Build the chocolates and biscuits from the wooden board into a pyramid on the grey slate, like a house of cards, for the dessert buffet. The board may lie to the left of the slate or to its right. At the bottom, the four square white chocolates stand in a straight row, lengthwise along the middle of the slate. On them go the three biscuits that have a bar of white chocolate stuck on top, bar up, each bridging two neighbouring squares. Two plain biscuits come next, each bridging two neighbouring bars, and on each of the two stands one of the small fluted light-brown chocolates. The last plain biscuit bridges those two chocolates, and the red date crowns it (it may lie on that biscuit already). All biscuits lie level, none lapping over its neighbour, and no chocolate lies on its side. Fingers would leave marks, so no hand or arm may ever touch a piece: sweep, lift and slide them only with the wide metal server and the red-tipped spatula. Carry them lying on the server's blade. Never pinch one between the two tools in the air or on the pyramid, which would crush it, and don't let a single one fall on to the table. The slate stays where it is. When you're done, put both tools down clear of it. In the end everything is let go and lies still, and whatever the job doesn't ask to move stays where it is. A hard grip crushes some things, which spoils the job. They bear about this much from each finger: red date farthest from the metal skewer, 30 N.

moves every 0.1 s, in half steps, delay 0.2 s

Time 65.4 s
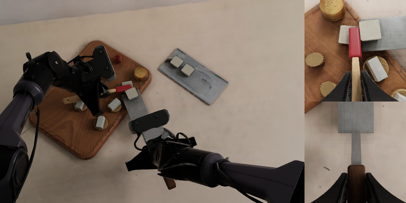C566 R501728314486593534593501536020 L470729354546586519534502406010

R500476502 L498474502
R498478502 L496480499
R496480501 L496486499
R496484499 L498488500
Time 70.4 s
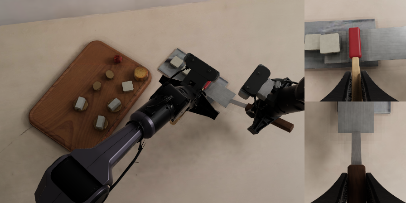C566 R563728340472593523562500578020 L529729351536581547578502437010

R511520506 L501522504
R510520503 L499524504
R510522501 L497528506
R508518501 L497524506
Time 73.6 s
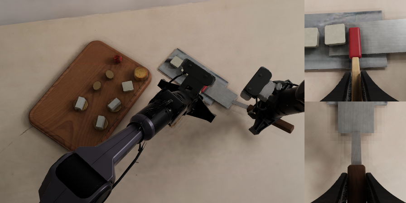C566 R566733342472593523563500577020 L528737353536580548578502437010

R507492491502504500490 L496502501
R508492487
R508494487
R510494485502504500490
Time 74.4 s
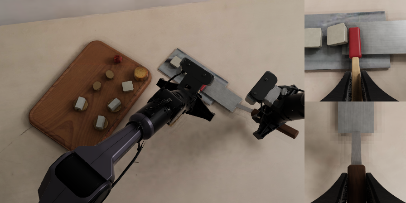C566 R569732338473593524566500575020 L527737354536580548578502437010

R508494489 L503502496
R505494491502504500490 L503500496
R505494493 L507492493
R503492494 L509486491
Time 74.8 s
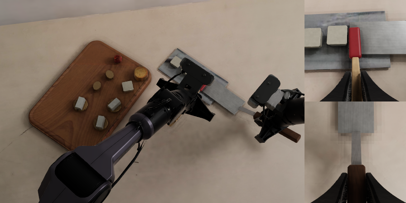C566 R570732336473593525567500574020 L527737354536580548578503437010

R501490496 L509482491
R500488498 L509476493
R500488498 L509472493
R502488498 L511468493500502498490
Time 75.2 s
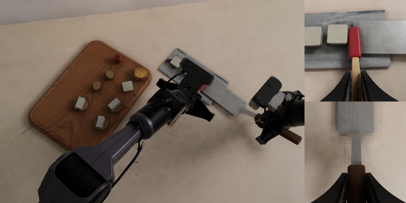C566 R570732335473593525567500574020 L527736354536580548578502438010

R503490496 L511466493
R501490494 L513466494
R501492496 L513470496
R499494496 L514474498
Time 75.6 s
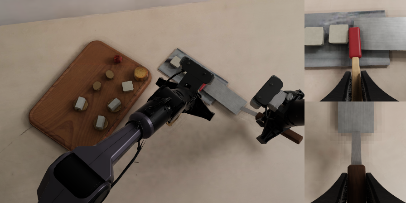C566 R570731336473593526568499573020 L527735353535581547578503438010

R499496494 L514476498
R499496494 L514476498
R499498494 L514478498
R499498496 L513480496
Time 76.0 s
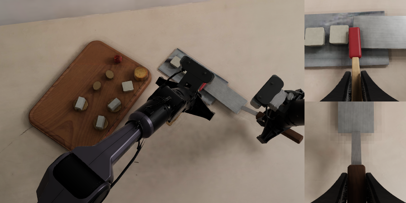C566 R571731336474593527568498573020 L527734353535581547578503438010

R499502496 L510484497
R499502496 L506488499
L502494500
hold
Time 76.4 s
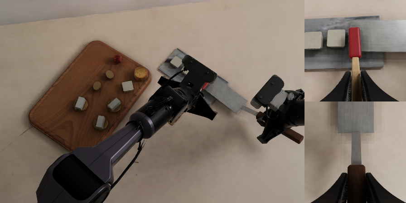C566 R570730335474593527568498573020 L528732353536580548578502437010

hold
hold
R500494500 L500492502
R500486500 L500482500
R494474499 L492464501500500502490
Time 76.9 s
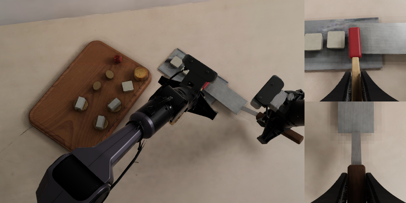C566 R570730335473593526568499573020 L528731353536580548578502437010

R490466501 L484450502
R471466502502498500490 L457452502495502505490
R455470502502496500490 L430462507491502507490
R453478502 L426476508491502509490
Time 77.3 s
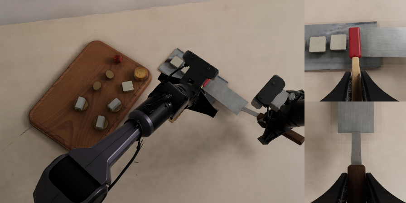C566 R569727334474593525568499573020 L528724352536580547577503436010

R449484501502494500490 L414494509489500511490
R443490501502494500490 L408504506486500512490
R439492500502492500490 L403508503484502512490
R455492504 L425508502489502509490
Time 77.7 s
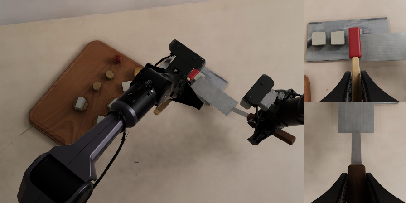C566 R561725332472593523566501575020 L516719354534584543576503435010

R455492506506496501490 L425506502489502509490
R449490507506496501490 L417504505489502511490
R440490508506496499490 L409504502486502512490
R455490508506498499490 L427506502489502511490
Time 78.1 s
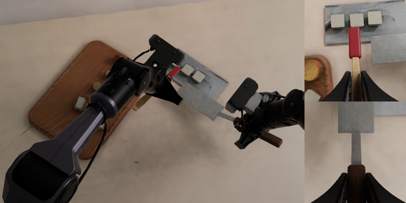C566 R552725330471593520563503578020 L504718355531587538575502434010

R454490512508498501490 L423506502489502509490
R446490511508496501490 L417506501487502510490
R436490510508494501490 L409502500487502510490
R450492512506498501490 L427504500489500509490
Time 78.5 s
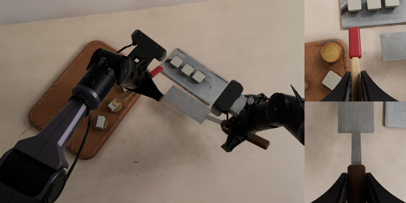C566 R544724328471594520561502580020 L492717356527591533574503432010

R452498510506498501490 L427508502489502509490
R448502509504496501490 L427512504489502509490
R446504511506496501490 L427512504489502509490
R452502512506496501490 L433514503491502507490
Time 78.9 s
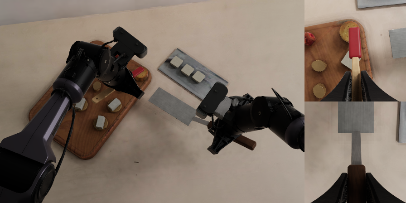C566 R536724327470594519558502581020 L480717356523593528573502431010

R462506513506498501490 L447524503491500507490
R470508514 L462532501491500505490
R476508515506500501490 L470536498491500505490
R480506515506500501490 L474536499494500503490
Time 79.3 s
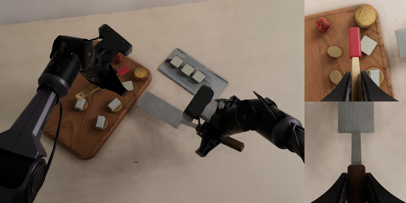C566 R530726326470594518557502582020 L472718357520595525572503431010

R484508516506498503490 L482536496494500503490
R488510517506498503490 L489538494494500503490
R490512515506498501490 L497538496
R490508513 L497534496
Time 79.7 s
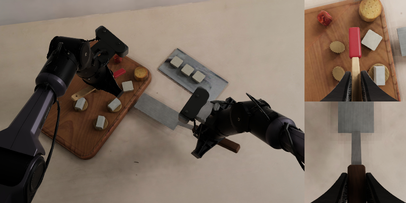C566 R529728326470594518556502583020 L470720357519595524572503430010

R492510511 L497532496
R493512509 L497534496
R493510509 L497530496
R493506507 L497528496
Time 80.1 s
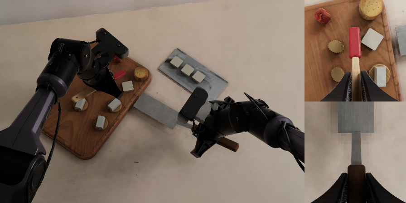C566 R529729327471594519556501583020 L470722357519595524572503430010

R493504507 L497524496
R493502507 L497522496
R493504507 L497522496
R493504507 L497522496
R495502505 L497520496
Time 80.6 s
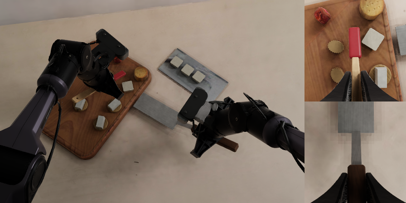C566 R529730327470594519556501583020 L470723357519595524572503431010

R496500503 L496512497
L498504500
hold
hold
